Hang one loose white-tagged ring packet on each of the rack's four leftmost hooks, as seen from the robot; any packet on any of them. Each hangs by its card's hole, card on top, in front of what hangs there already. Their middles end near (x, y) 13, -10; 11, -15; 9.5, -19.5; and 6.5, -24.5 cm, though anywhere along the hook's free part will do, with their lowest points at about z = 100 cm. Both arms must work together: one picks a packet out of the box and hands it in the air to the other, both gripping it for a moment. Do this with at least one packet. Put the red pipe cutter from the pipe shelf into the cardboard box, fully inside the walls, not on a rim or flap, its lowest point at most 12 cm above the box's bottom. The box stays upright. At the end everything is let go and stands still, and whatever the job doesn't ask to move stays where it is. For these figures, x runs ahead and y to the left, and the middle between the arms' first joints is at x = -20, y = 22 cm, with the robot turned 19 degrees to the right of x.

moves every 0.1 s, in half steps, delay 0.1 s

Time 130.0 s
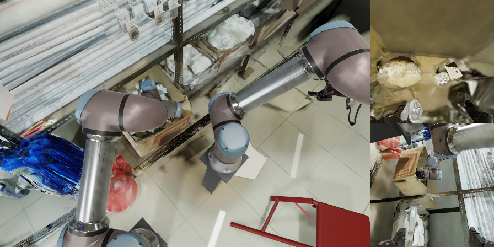C562 R644691403407522530483403520087 L474785401521595478428500430083

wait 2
L500502500
L501502501
L501504501500498500500
L503504503
L503506503
L503504503
L503506503
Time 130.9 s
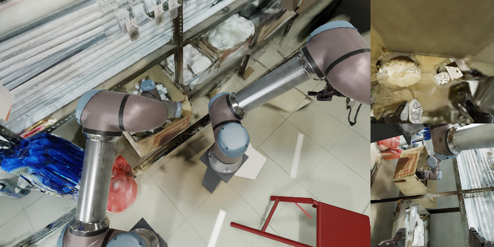C562 R644691403407522530483403520087 L474786401521595478428500430083

L504506504500498500500
L504504504
L506504503
L506504503
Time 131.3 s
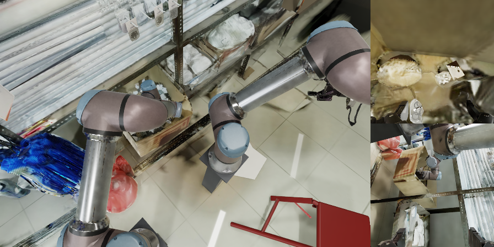C562 R644691403407522530483403520087 L474786401522595478429500430083

L504504501
L504506501
L504506501
L504508501
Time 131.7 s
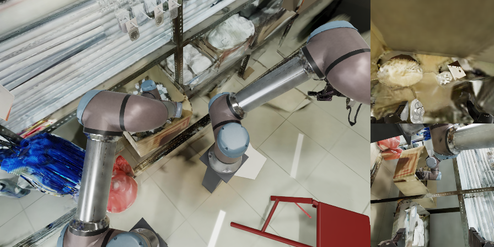C562 R644691403407522530483403520087 L474787401522595478429500429083

L501508501
L501506501
L501504501
hold
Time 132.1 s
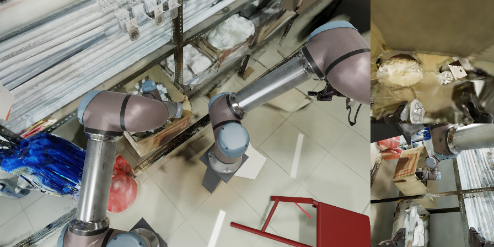C562 R644691403407522530483403520087 L475788401522595478429499429083

hold
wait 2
L501500499500498500460
L500500500500498500460
L500500500500498500460
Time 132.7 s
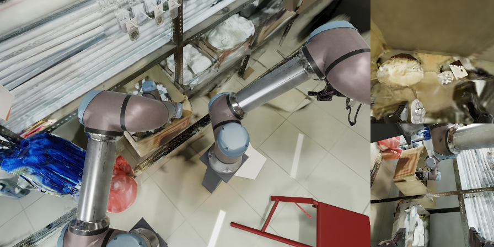C562 R644691403407522530483403520087 L475788402522595478429500429083

hold
L500500497500500500460
L500500497500500500460
L500500497500500500460
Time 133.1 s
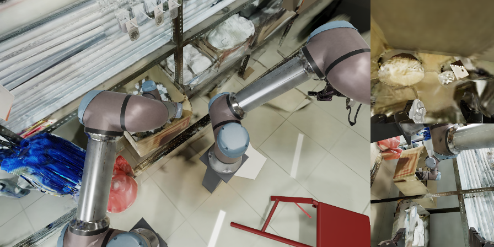C562 R644691403407522530483403520087 L475788402522595478430500429067

L500500497500500500460
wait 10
L500486497
L500474497
L497450500506500508490
L497426503515502517490
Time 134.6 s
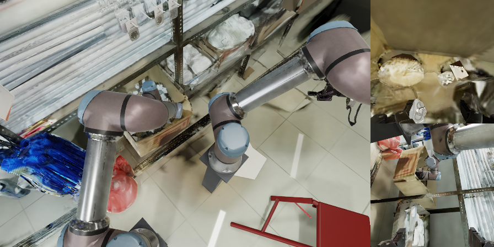C562 R644691403407522530483403520087 L475787402522595478430500429066

L495398509528502535490
L493376513541504547490
L496344510544506550490
L497318506545508546490
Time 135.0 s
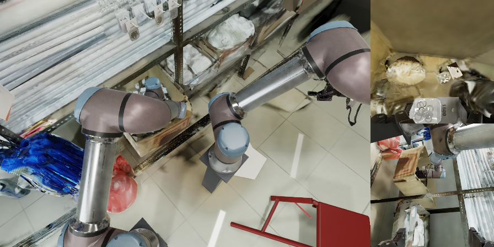C562 R644691403407522530483403520087 L475776403510599487429498430066

L500296497539510537490
L503282491533512529490
L511274483523518531490
L519272474516522532490
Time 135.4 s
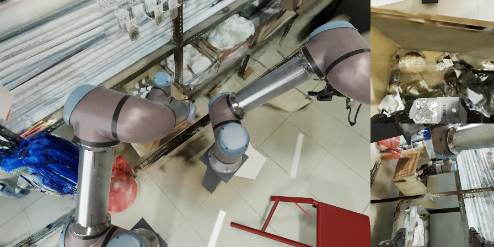C562 R644691403407522530483403520087 L475753403493600504427498432066

L533274462505528544490
L546278455497534555490
L558282448487538568490
L569284445480540575490
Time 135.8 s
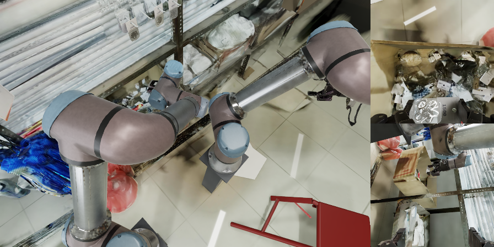C562 R644691403407522530483403520087 L479727399477597509421487440067

L575286442476542583490
L579288440475544584490
L576286440474544585490
L572282442475546584490
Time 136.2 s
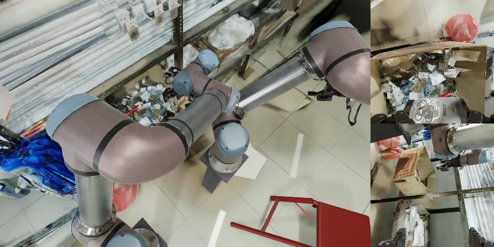C562 R644691403407522530483403520087 L487702392447585507422455457067

L560276446475548581490
L548270449475550578490
L529266455476550574490
L513264460476552568490
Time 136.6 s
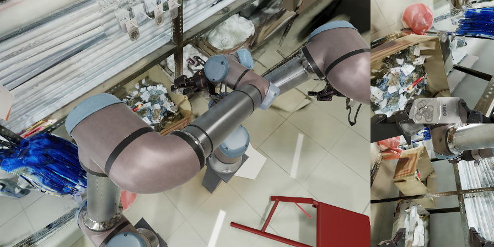C562 R644691403407522530483403520087 L495676386423563512436426478067

L494264466477552561490
L477264472477552556490
L463266475477550550490
L454268478477550547490
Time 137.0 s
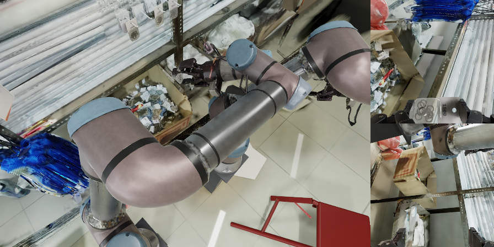C562 R644691403407522530483403520087 L495648381413543524456410497067

L449280484478548543490
L447292488480544539490
L442326511484534529490
L438358533488524521490
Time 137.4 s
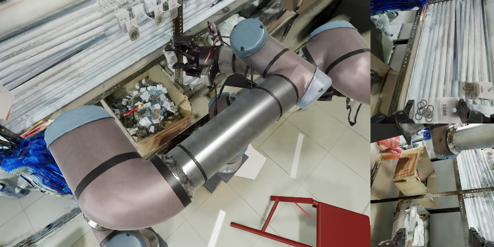C562 R644691403407522530483403520087 L489621379413529539474404513067

L443398545493516513490
L445428552496508507490
L457456545499504504490
L465474536
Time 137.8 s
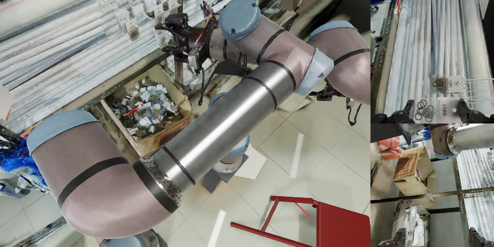C562 R644691403407522530483403520087 L483608384414525545482403519067

L477486525
L486494514
L492496509
L494498503
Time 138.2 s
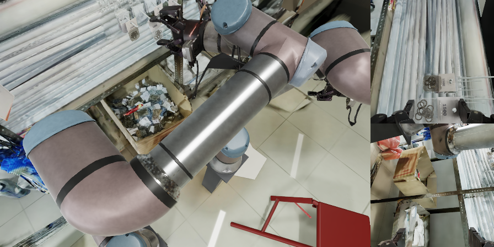C562 R644691403407522530483403520087 L480605387414524545482403519067

L496498502
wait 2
L497498503
L496498504
L494498506
L496500507
L496500507
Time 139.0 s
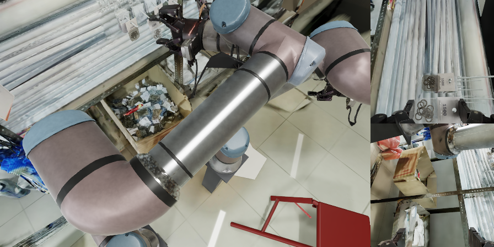C562 R644691403407522530483403520087 L479605388414524545482403519067

L496500507
L496500507
L495500509
L495500509
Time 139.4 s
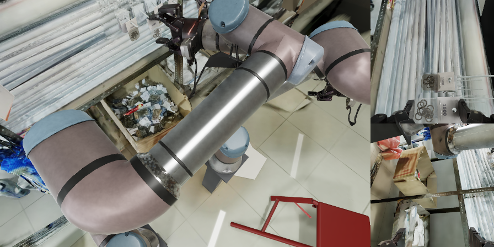C562 R644691403407522530483403520087 L479605389414524545482403519067

L495500509
L496500507
L496500507
L496500507
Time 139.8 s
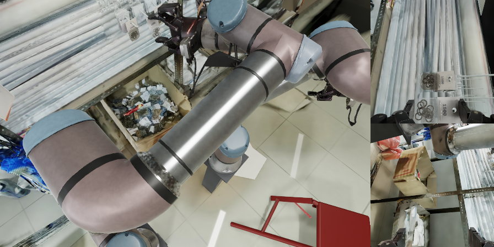C562 R644691403407522530483403520087 L479605390414524545482403519067

L494500506
L496500504
L496500504
L496502504
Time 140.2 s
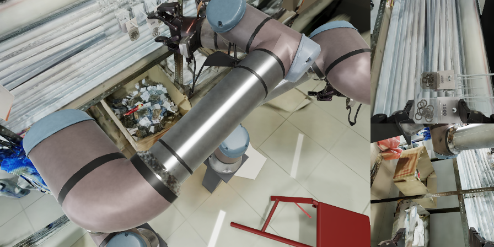C562 R644691403407522530483403520087 L478605391414524545482403519067

L494502506
L494502506
L493504507
L492504506
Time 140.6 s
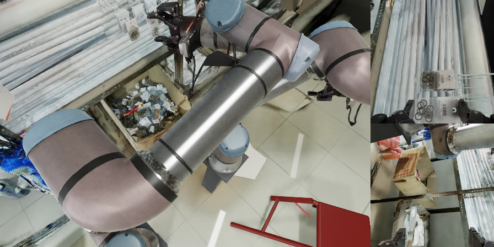C562 R644691403407522530483403520087 L478606391414525545482403519067

L490504507
L490504507
L490504507
L489504509
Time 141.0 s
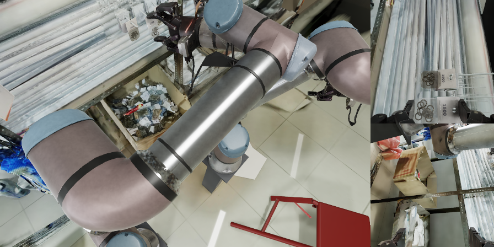C562 R644691403407522530483403520087 L477606392414525545482403519067

L487502510
L485502513
L485500516
L483500517
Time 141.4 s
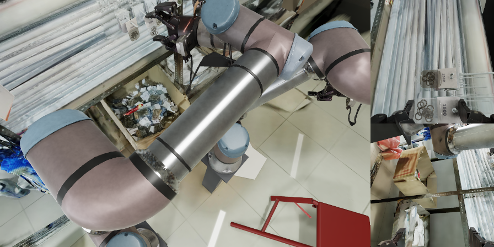C562 R644691403407522530483403520087 L476607393414524545482403519067

L482500519
L482500519
L481500520
L486500514
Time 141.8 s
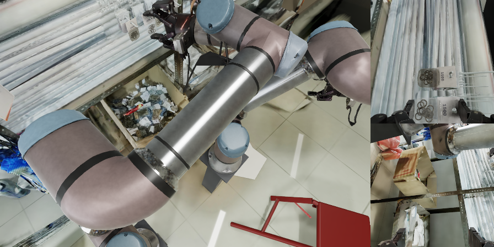C562 R644691403407522530483403520087 L474606396414525545482403519067

L489500509
L493502504
L494502503
hold
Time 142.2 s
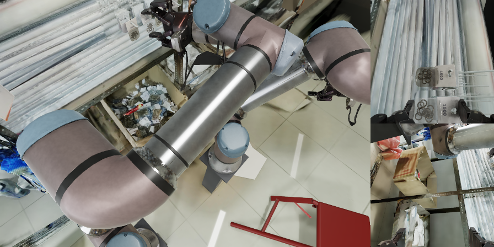C562 R644691403407522530483403520087 L473606397414524545482403519067

hold
hold
hold
L500500497500500500521
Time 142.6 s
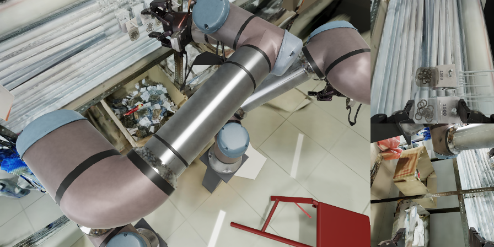C562 R644691403407522530483403520087 L473606397414524545482403519067

L500500497500500500521
L507500490500500500521
L514502483500500500521
L534504461500500500520
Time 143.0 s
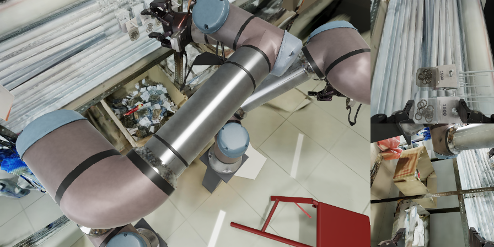C562 R644691403407522530483403520087 L473607397414524545482403519074

L550508442500500500505
L570512421
L584516403
L584516403
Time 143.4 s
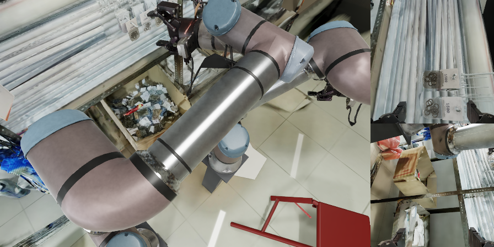C562 R644691403407522530483403520087 L478608391414524545483403519087

L579514406
L562510426
L547508442
L530504463
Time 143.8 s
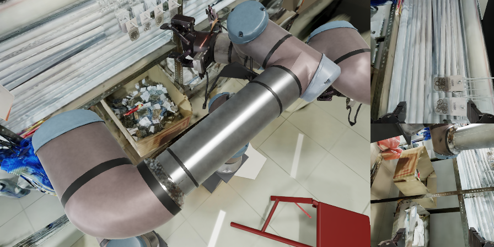C562 R644691403407522530483403520087 L488610380414524545483403519087

L518502476
L510500487
L505500491
L503500494
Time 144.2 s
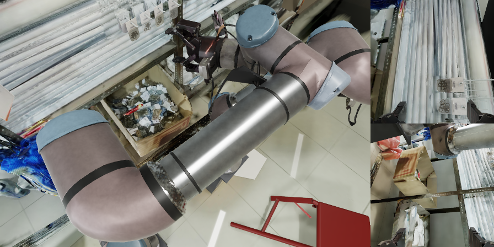C562 R644691403407522530483403520087 L490610377414524545483403519087

L501498496
hold
hold
hold
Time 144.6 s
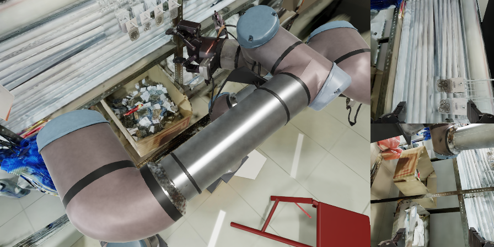C562 R644691403407522530483403520087 L491610377414524545483403519087

hold
hold
hold
hold
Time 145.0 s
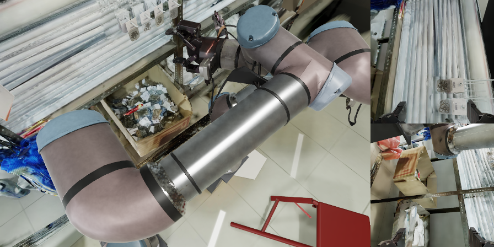C562 R644691403407522530483403520087 L491610376414524545483403519087

hold
hold
hold
hold
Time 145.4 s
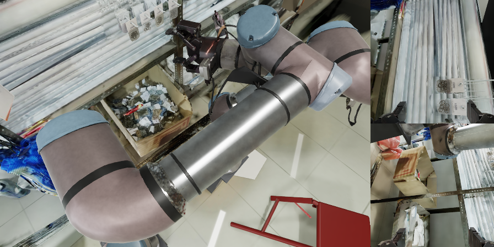C562 R644691403407522530483403520087 L491610376414524545483403519087

done
